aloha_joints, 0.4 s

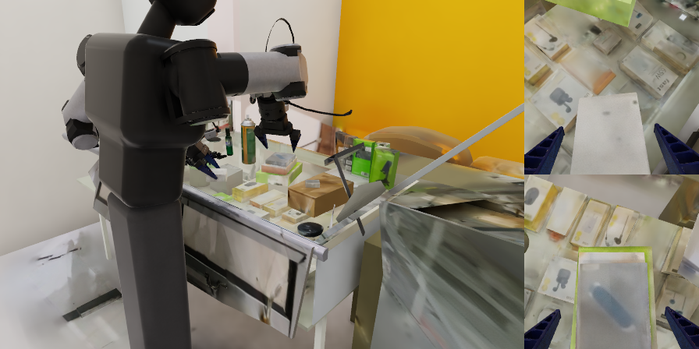R joints -99 -22 83 -68 -74 58 -41, 515 81 115, 45 22 -86, 45 -89 0, 103. L joints 14 38 3 -127 57 59 120, 323 216 26, 53 -47 -71, -67 -74 0, 89. Camera -399 -875 523, 61 71 -36, 76 -65 0
[0.251, 0.669, 0.048, -2.212, 0.999, 1.023, 2.098, 0.87, -1.736, -0.392, 1.453, -1.183, -1.284, 1.018, -0.718, 0.99]

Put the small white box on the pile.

[0.257, 0.661, 0.037, -2.189, 0.999, 1.001, 2.124, 0.46, -1.736, -0.392, 1.453, -1.183, -1.284, 1.018, -0.718, 1.00]
